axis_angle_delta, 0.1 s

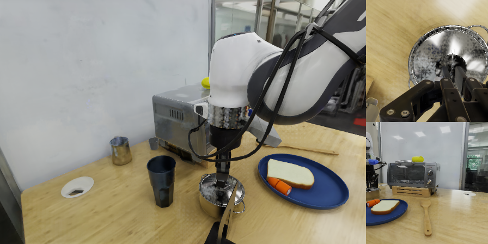R 495 213 82, 0 1 -100, -54 84 1, 15. Camera 299 535 415, 66 -63 -41, -69 -72 -2

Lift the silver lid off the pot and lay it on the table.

position: -0.4 -0.2 -0.4; rotation: -0.32 -0.17 -0.93 0.7; gripper: 1.5
